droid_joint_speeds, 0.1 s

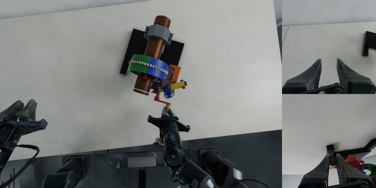R joints 63 91 -37 -56 40 -51, 232 -114 98, 59 -4 -80, 32 93 19, 15. L joints 3 57 -50 -3 42 4, 291 316 292, 74 3 -67, 4 -100 -1, 34. Camera 296 -17 696, 2 1 -100, -5 -100 -1

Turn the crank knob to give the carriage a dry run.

[0.02, 0.16, -0.01, -0.14, -0.07, 0.21, 1.00, 0.00, 0.00, 0.00, 0.00, 0.00, 0.00, 0.65]
